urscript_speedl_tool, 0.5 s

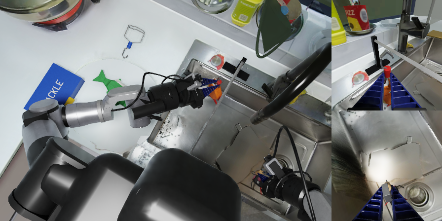R 343 1059 -20, -35 87 34, 79 8 61, 17. L 167 927 273, 92 22 32, 33 0 -94, 14. Camera 1203, 0 98 19, 100 0 0

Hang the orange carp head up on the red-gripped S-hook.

speedl(in_tool([0.000, 0.000, 0.000, 0.00, 0.00, 0.00]), a=5) # right
rq_move(255) # right
speedl(in_tool([0.007, 0.030, 0.028, -0.02, -0.07, -0.01]), a=5) # left
rq_move(255) # left
